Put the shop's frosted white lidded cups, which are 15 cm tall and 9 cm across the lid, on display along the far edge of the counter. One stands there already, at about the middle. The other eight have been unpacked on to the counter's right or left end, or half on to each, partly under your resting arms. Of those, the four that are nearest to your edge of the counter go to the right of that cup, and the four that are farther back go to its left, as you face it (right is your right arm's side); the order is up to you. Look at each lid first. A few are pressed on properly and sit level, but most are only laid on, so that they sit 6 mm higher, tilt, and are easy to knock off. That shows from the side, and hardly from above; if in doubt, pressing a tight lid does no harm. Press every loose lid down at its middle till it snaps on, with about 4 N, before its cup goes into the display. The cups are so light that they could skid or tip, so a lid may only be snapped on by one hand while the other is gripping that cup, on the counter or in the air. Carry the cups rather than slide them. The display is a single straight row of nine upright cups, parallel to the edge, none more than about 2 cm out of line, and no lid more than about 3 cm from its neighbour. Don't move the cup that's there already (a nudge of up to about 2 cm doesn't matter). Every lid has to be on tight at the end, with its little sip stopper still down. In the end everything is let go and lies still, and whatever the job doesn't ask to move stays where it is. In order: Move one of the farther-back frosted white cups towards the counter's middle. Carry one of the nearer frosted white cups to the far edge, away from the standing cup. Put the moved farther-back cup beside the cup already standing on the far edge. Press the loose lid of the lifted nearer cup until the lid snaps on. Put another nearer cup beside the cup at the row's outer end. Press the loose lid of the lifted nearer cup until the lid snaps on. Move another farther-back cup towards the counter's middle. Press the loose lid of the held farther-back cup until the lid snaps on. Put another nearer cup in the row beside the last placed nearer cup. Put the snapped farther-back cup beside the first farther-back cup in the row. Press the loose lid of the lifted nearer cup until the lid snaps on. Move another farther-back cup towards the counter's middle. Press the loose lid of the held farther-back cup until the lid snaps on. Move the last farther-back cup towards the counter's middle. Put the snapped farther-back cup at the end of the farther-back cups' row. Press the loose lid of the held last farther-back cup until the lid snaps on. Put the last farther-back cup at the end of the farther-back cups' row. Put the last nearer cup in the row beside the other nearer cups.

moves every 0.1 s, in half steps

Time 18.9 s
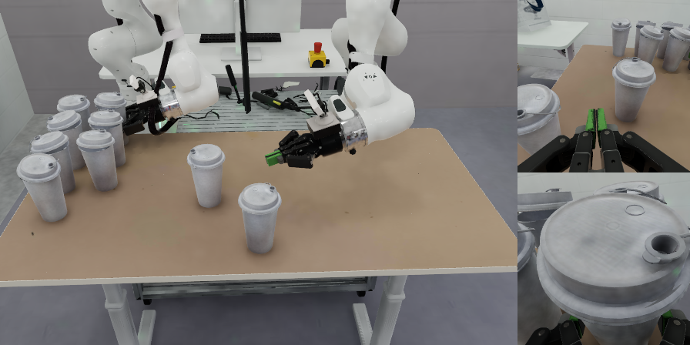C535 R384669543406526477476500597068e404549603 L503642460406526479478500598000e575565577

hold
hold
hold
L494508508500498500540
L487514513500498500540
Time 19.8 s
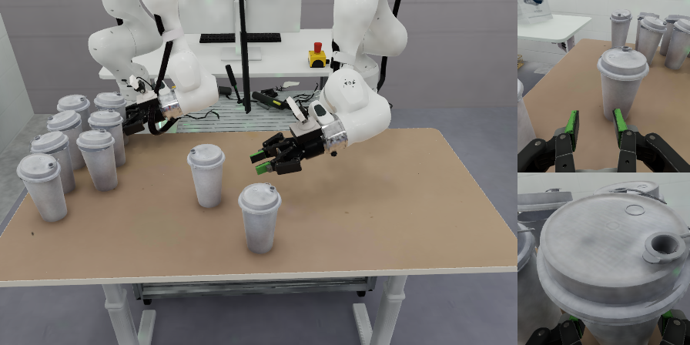C535 R384669543406526477476500597068e404549603 L493654470408526472471499596043e572563580

L447564557498486500540
L454548546498490500534
L477528525498494500525
L485522517500498500516
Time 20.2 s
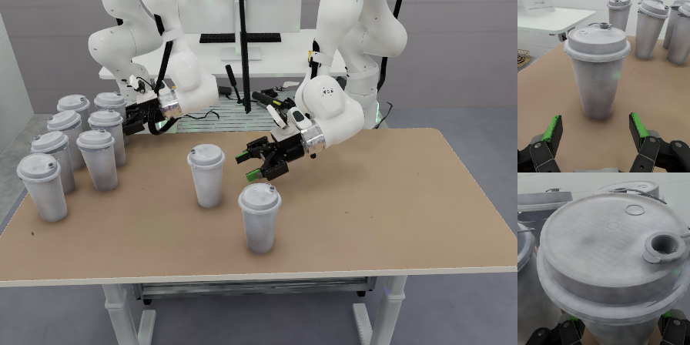C535 R384669543406526477476500597068e404549603 L485663479410527466465499594077e568563582

L494508504500500500507
hold
hold
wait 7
L490504497
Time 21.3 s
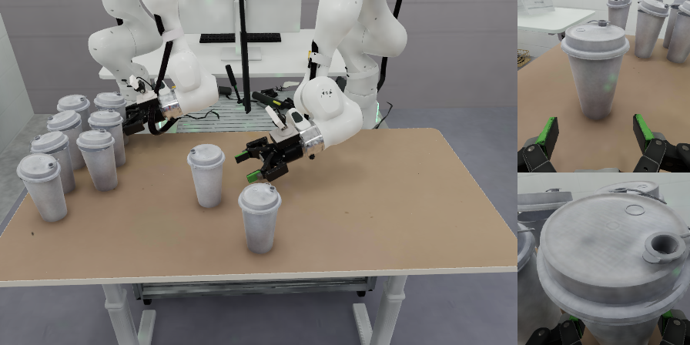C535 R384669543406526477476500597068e404549603 L484664479410527466465499594081e567564582

L482508495
L459516484
L443522477
L425520470
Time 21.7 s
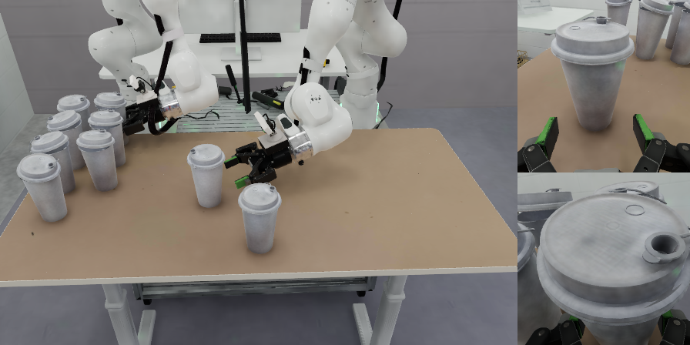C535 R384669543406526477476500597068e404549603 L477666477409526467466500594081e564568579

L422516468
L433506469
L445504475
L465500482
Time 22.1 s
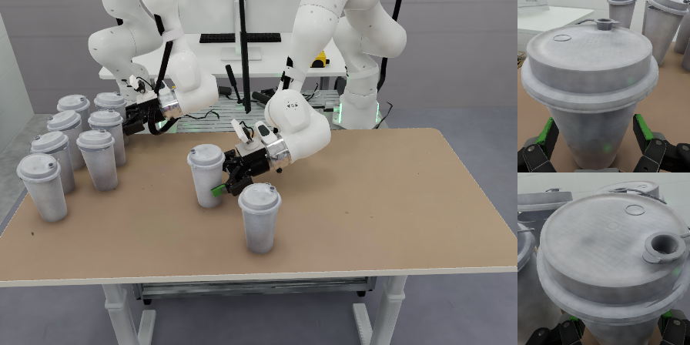C535 R384669543406526477476500597068e404549603 L462669472409527467466500594081e557576575

L477498487
L490500494500498500460
L496500498500498500460
L500500500500498500460
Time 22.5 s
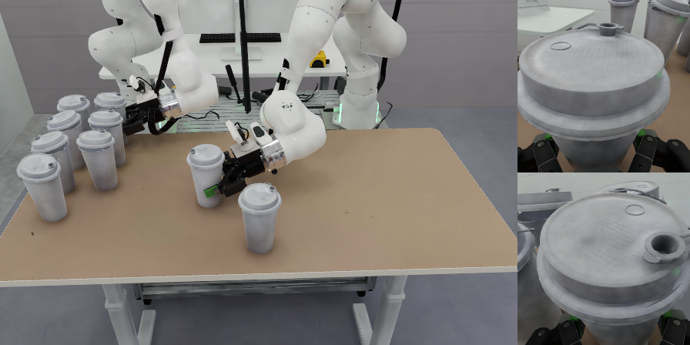C535 R384669543406526477476500597068e404549603 L460669471410527467465500594069e555577575

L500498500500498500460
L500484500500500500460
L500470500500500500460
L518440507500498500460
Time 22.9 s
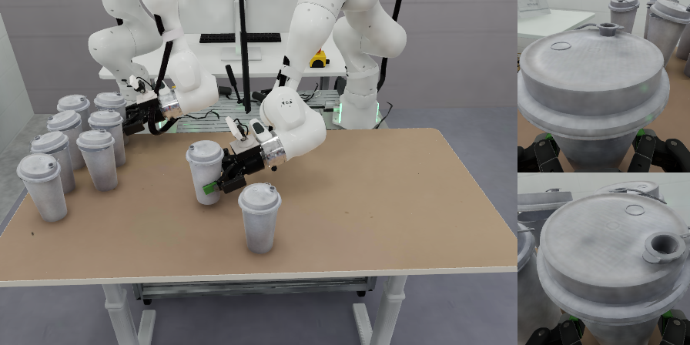C535 R384669543406526477476500597068e404549603 L460665470410526466465500594068e557575576

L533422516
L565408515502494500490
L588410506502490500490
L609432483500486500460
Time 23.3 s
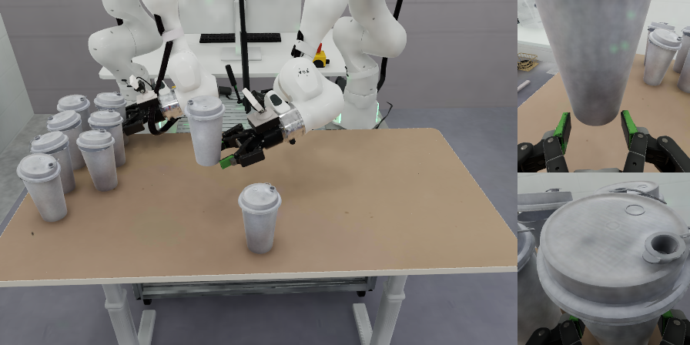C535 R384669543406526477476500597068e404549603 L474646471412526460459500591052e565563584

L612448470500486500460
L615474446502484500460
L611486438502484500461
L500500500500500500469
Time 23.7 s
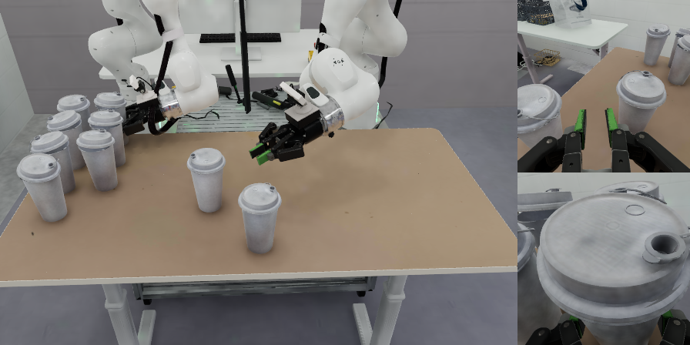C535 R384669543406526477476500597068e404549603 L496641461416526452450500586017e572559587

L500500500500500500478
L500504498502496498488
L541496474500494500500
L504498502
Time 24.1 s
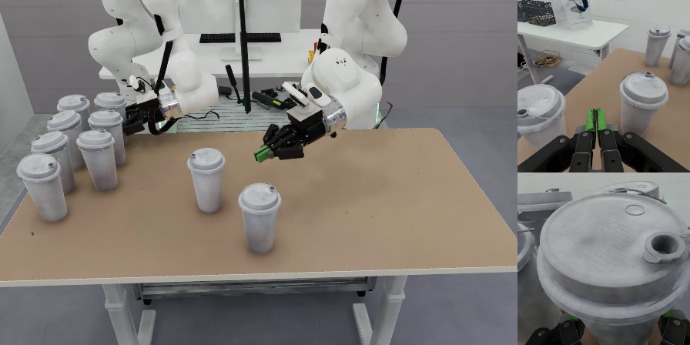C535 R384669543406526477476500597068e404549603 L496641460417526451449500586000e573559587

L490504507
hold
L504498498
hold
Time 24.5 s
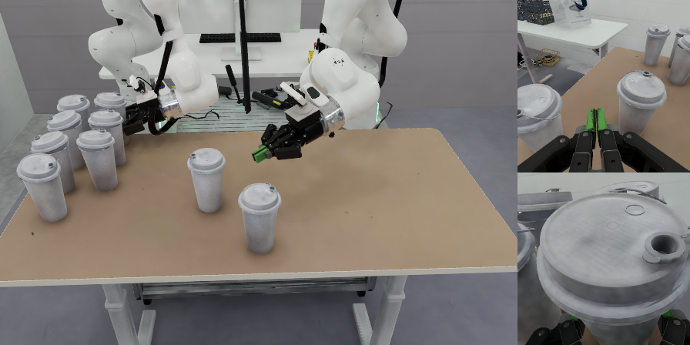C535 R384669543406526477476500597068e404549603 L496641461417527451449499586000e572559587

hold
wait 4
L494510508498502500540
L489522515498504500540
L474554533498510500540
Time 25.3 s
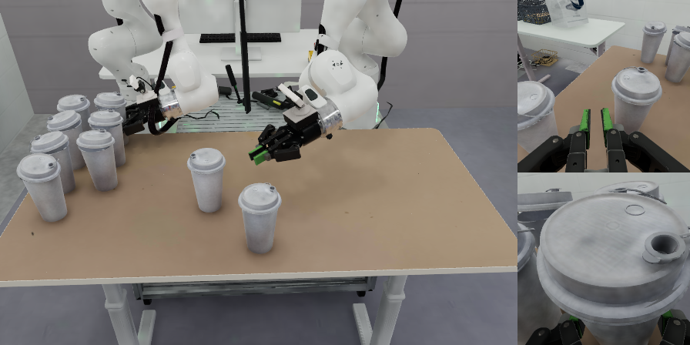C535 R384669543406526477476500597068e404549603 L494644463416527453451500587016e572560586

L464574544500516500540
L459586552500520502540
L462580548498518502540
L474556533498510502540
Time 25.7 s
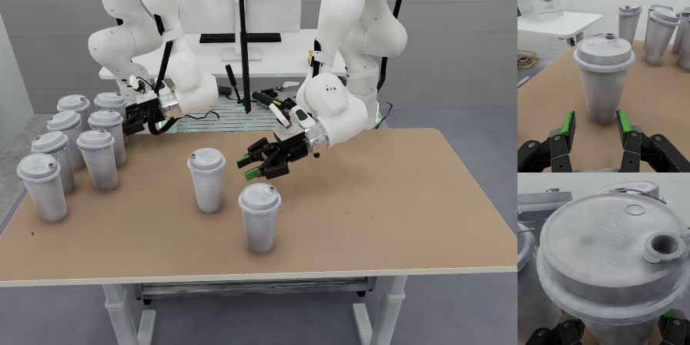C535 R384669543406526477476500597068e404549603 L486661474410526464463500593051e568564582

L483536519500504500534
L494510506500500500525
L498502502500500500517
L500500500500500500508
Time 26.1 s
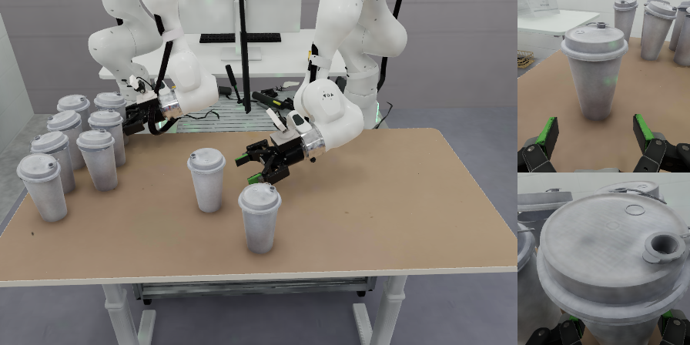C535 R384669543406526477476500597068e404549603 L485663475410525464463500593081e567565580

hold
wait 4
L492504496
L482508493
L459518484
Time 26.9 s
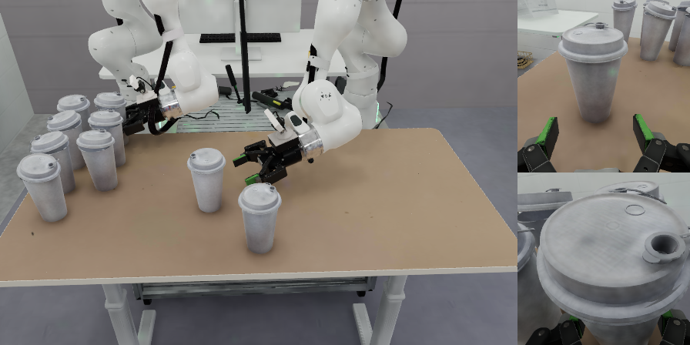C535 R384669543406526477476500597068e404549603 L483664475410525465464500593081e566566580

L441526475
L426524466
L424518464
L434506467
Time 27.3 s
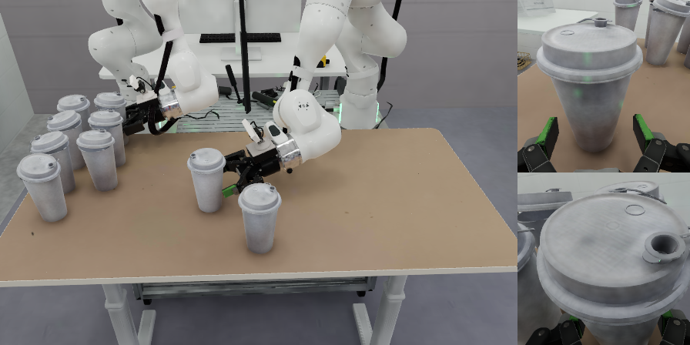C535 R384669543406526477476500597068e404549603 L468668469410525465464500593081e559574575

L445504473
L465502482
L477504487
L488502491500498500460
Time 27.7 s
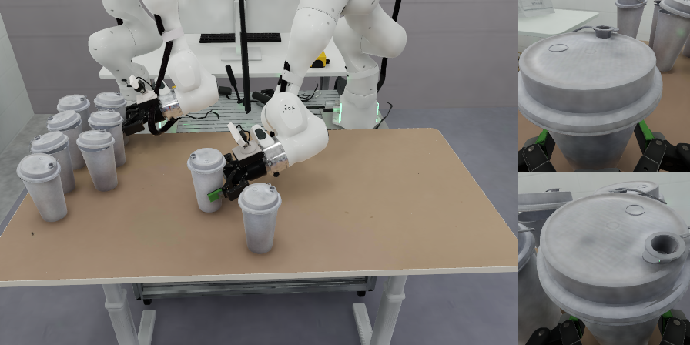C535 R384669543406526477476500597068e404549603 L461668466410526465464500593079e555579573

L494502494500498500460
L498502498500498500460
L500502500500500500460
L500502500500500500460
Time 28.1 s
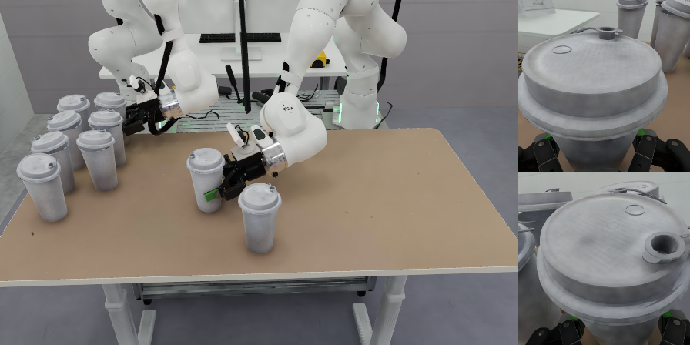C535 R384669543406526477476500597068e404549603 L460668466410525465463500593069e555579573

L500502500500500500460
L502488500500500500460
L502474500
L521464511
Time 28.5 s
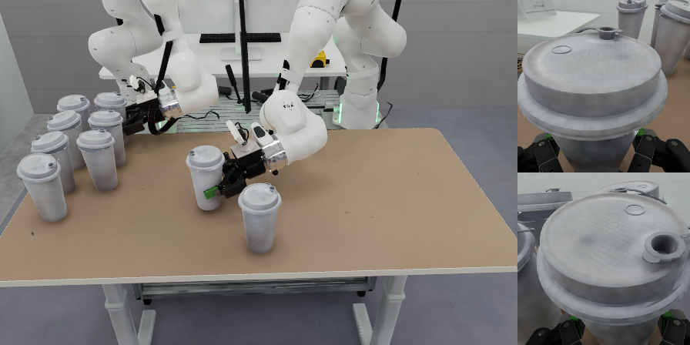C535 R384669543406526477476500597068e404549603 L461665466410525464463500593068e556577574

L541468522
L582484538500496500490
L606492543500492500490
L628494541500488502490
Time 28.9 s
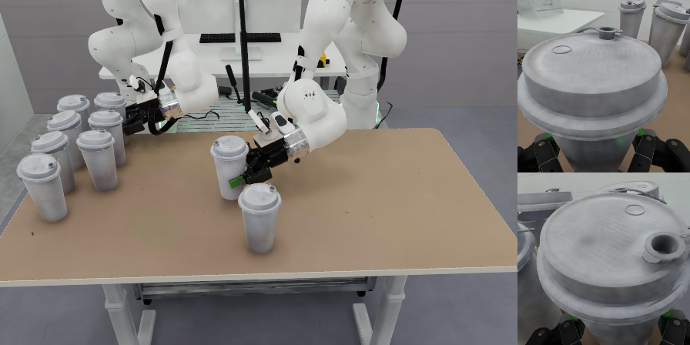C535 R384669543406526477476500597068e404549603 L478663472412527461459500591068e564567580

L633490529500486502490
L634492495498482502490
L629494474498480502490
L607492437500482502490
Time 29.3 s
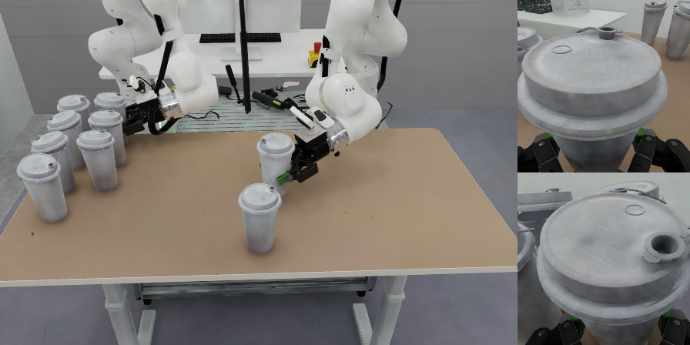C535 R384669543406526477476500597068e404549603 L506661470418526449447500585068e573561583

L590494416500482500490
L564494387500482500490
L547500372500482500490
L523498369500484500490
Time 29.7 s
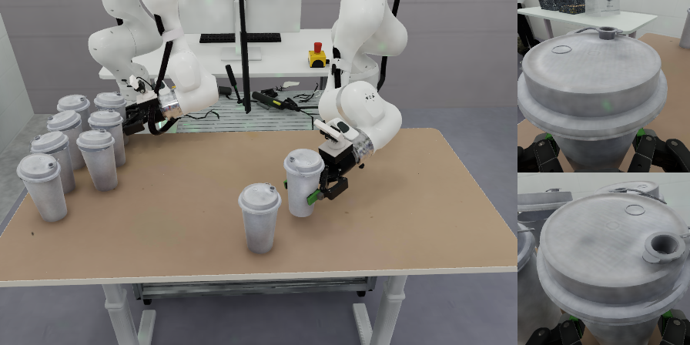C535 R384669543406526477476500597068e404549603 L519660447425526439437501577068e573567576

L514498375500486500490
L503510408502492500490
L501524434502494500490
L502532470
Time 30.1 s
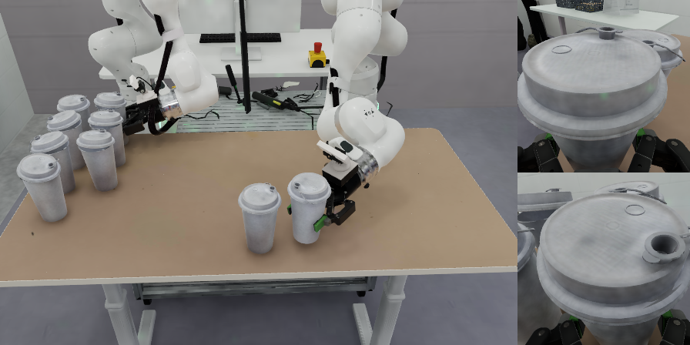C535 R384669543406526477476500597068e404549603 L520664430429526435432500574068e570577567

L501526486
L500518498
L500510498
hold
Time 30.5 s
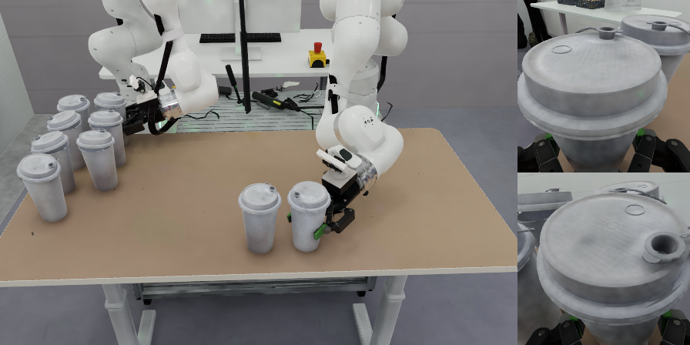C535 R384669543406526477476500597068e404549603 L520668429429527435432500573068e569580565

hold
hold
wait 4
R500490500 L500500500498500500514
R500482500 L500500500500500500513
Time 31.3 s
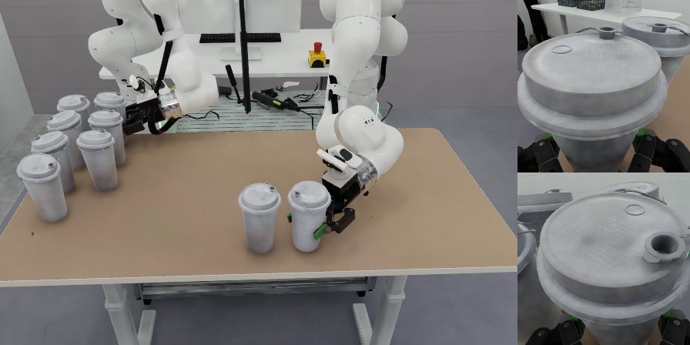C535 R384668543406526477476501597068e403549604 L520667429429526434432500573071e569580565

R510468504 L502502502500500500513
R518464509 L504502504500502500507
R543474516502496500490 L511498513
R559490521502492500490 L521494519
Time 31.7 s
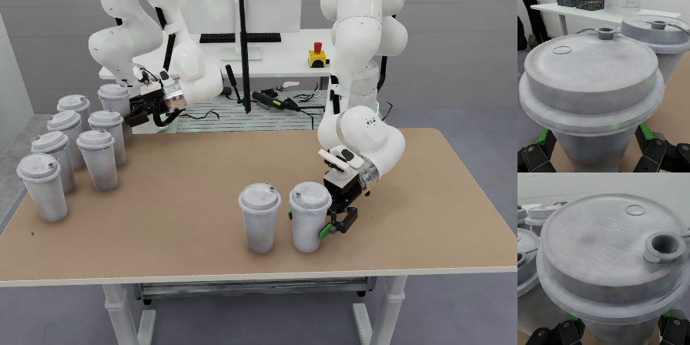C535 R390662545407527475474500597068e401548609 L522668430429526435432500574081e570579565

R583498524500480502490 L540486542
R595498521498472502490 L553482559
R604498511500464500490 L540476574502504500500
R604496499500460500490 L516472575502510498500
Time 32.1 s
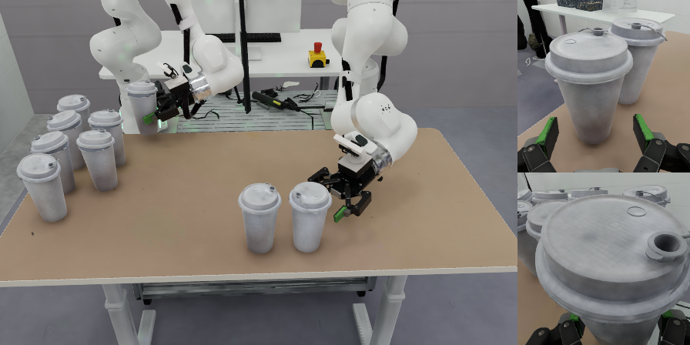C535 R411662548415527454453500588068e405548611 L530664441428526436434500575081e575569572

R597498481500458502490 L474466587504516494460
R593500475500456502490 L455460598504520494460
R586500462500456500490 L437454607506526492460
R582498458500454500490 L435454605506530490460
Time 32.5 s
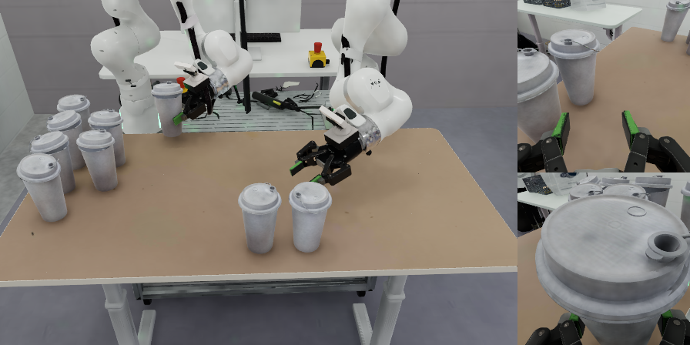C535 R430661542434526430427500568068e406549613 L519655462419531450447500585054e577559584

R575496448500454500490 L427452594507532488460
R571498444500454500490 L419452590507534488460
R564498431500456500490 L410454580507534488460
R558498421500456500490 L404454569507536486469
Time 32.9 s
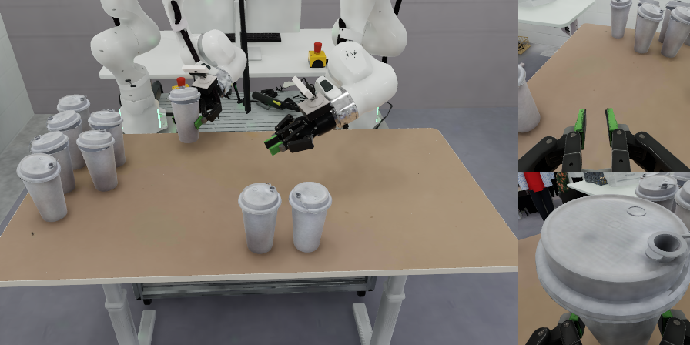C535 R445661530461526412409500541068e404548614 L501645480412539473470500596017e578554594

R540498412500460500490 L401454559505536486478
R525498409502462500490 L397450555503536486487
R499500408502466500490 L395452551503536486500
R483500407500468500490 L393454549503534486500
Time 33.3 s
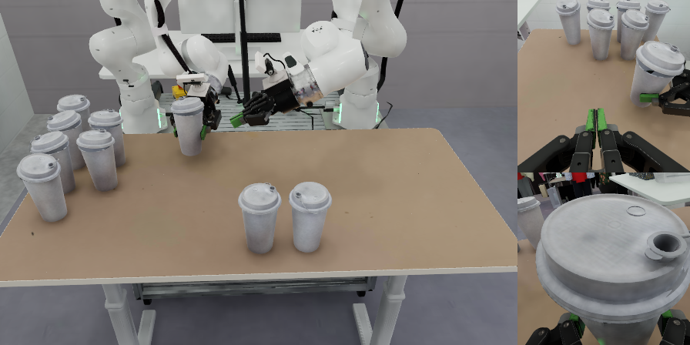C535 R449660511484526405401499516068e399547612 L479634492412548497497500600000e575554596

R472500422500478498490 L392454541501532488500
R471502438500486498490 L392456541501530488500
R482500463500494500490 L396464537501526490500
R487502475 L402472533499522490500
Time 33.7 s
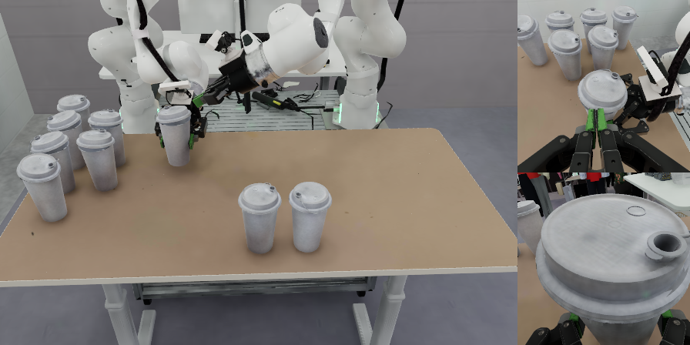C535 R443660500492526404400500508068e397547609 L459626501417554514516500599000e568557593

R499502490 L417504526498516494500
R500502494 L423524520500512494500
L447532509500506496500
L464522504
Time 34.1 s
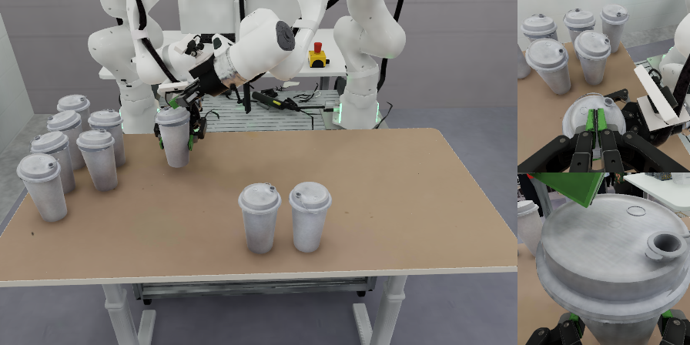C535 R443660499492526404400500508068e397547609 L443630506421557522526500597000e560563588

L488504501
hold
hold
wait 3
L500508498
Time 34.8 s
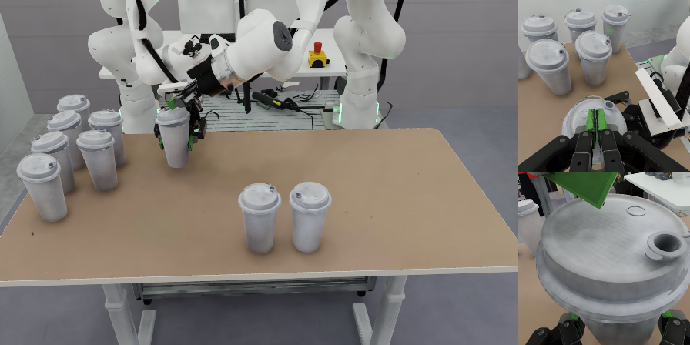C535 R443660499493526404400500508068e397547609 L442630506421557521526500597000e559563588

L498516496
L498520496
L496518498
L498512498
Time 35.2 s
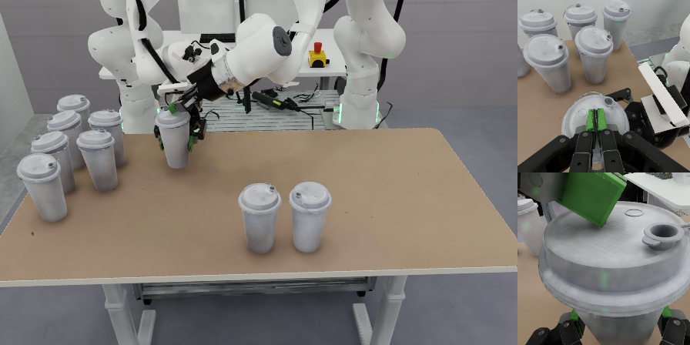C535 R443661499493526404400500508068e397547608 L442633506421558521526500597000e559564588

R502496500 L498514500
L498512498
L498506500
L498506500
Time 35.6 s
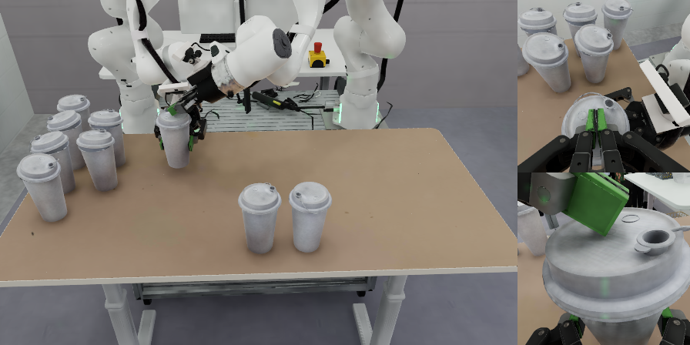C535 R443661499493526404400500507068e397547609 L441634506421558521525500597000e559564588

L500504500
L500486500
L500468500
L500474500
R496506502 L500490500
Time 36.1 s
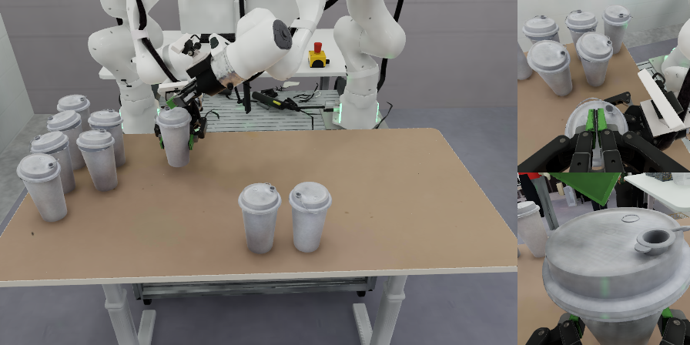C535 R443660499493525404400500507068e397547609 L441630506421557521525500597000e559563588

R498504500 L500506498
hold
hold
hold
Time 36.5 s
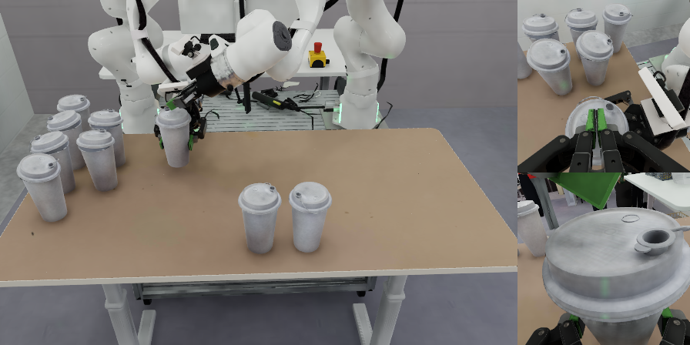C535 R443660499493526404400500508068e397547609 L441630505421558521525500597000e559564588

hold
hold
L514498497
L530494492
